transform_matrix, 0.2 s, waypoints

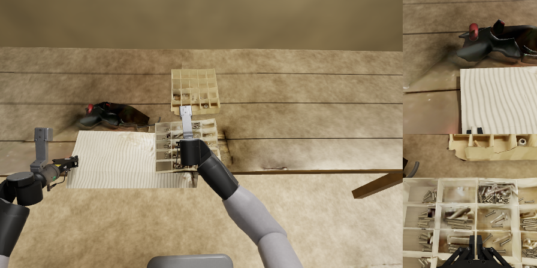R 593 17 48, 54 5 -84, 6 -100 -2, 2. L 537 460 30, 67 -2 -74, -2 -100 1, 9. Camera 157 7 858, 51 -5 -86, -3 -100 4
right matrix: 0.841 0.060 0.537 0.593 0.039 -0.998 0.051 0.017 0.539 -0.022 -0.842 0.048; gripper: 0.002
left matrix: 0.739 -0.024 0.674 0.537 -0.014 -1.000 -0.021 0.460 0.674 0.006 -0.739 0.030; gripper: 0.009

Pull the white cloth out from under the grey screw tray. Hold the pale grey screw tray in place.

right matrix: 0.836 0.058 0.546 0.598 0.050 -0.998 0.030 0.007 0.546 0.003 -0.837 0.048; gripper: 0.000
left matrix: 0.744 -0.015 0.668 0.533 -0.013 -1.000 -0.008 0.525 0.668 -0.003 -0.744 0.027; gripper: 0.000
